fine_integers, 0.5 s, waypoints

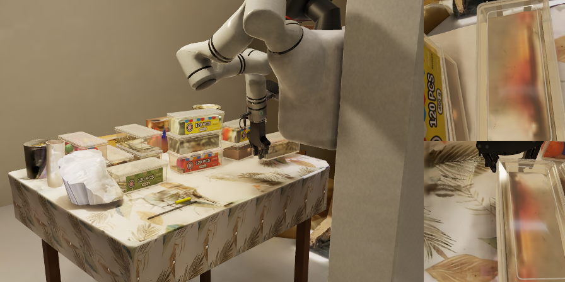R 261 -269 58, 16 41 -90, 98 -12 12, 30. L 271 -89 47, 20 -32 -93, -96 12 -25, 20. Camera -598 973 451, 69 -68 -26, -70 -71 0
26107,-26903,5759,-21346,-19351,-5987,3039,27146,-8906,4712,19660,-23066,5798,2008

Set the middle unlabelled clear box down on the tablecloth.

25967,-25962,4102,-21132,-19236,-6241,3000,26537,-10119,3313,19366,-22861,6094,1928
